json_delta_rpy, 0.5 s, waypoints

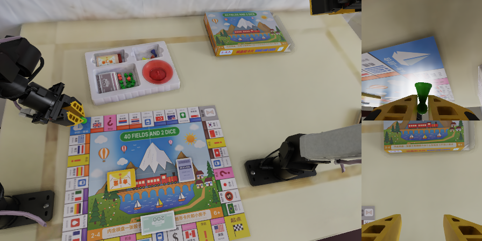R 277 -399 301, 46 -2 -89, -1 -100 1, 38. L 211 190 44, -14 -58 -80, 95 -30 5, 8. Camera -78 6 558, 43 -16 -89, -16 -98 10

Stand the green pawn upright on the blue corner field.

{"right": {"position": {"x": 0.0, "y": 0.0, "z": 0.1}}, "left": {"position": {"x": -5.8, "y": 0.6, "z": -14.3}, "rotation": {"roll": 1.4, "pitch": 3.6, "yaw": 0.0}, "grip": 0.03}}
